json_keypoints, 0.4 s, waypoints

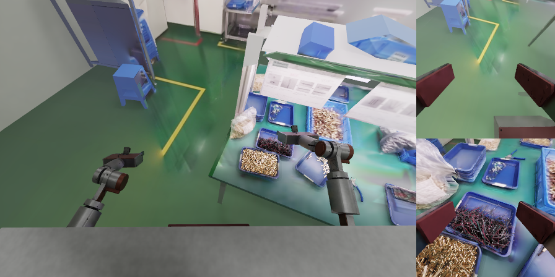R 631 -424 153, 76 1 -65, -1 -100 -2, 84. L 549 405 82, 73 -1 -68, 0 -100 2, 84. Base. Camera 62 2 890, 59 0 -81, 0 -100 0
{"right": {"points": [539.8, -424.5, 231.3, 631.4, -371.7, 154.3, 630.4, -475.6, 152.1]}, "left": {"points": [461.4, 406.8, 163.9, 549.2, 353.0, 83.2, 549.0, 457.0, 80.7]}, "base": [0.0, 0.0, 0.000]}

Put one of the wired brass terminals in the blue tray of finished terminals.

{"right": {"points": [540.1, -424.3, 228.2, 631.8, -371.4, 151.4, 630.9, -475.4, 149.1]}, "left": {"points": [461.3, 406.9, 159.6, 548.9, 353.2, 78.7, 548.8, 457.2, 76.4]}, "base": [-0.1, -0.3, -0.001]}
